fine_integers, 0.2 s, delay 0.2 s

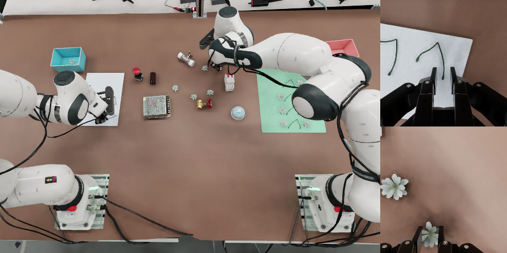R 617 -98 22, 0 0 -100, 76 -65 0, 23. L 344 458 38, 0 0 -100, -99 -15 0, 23. Camera -53 25 1032, 33 3 -94, 0 -100 -3
61716,-9769,2202,-28551,-13084,55,2273,34387,45819,3828,23822,-20480,-56,2267

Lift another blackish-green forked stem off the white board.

61349,-10776,12576,-28558,-13093,78,0,34385,45819,3821,23818,-20498,-32,2165
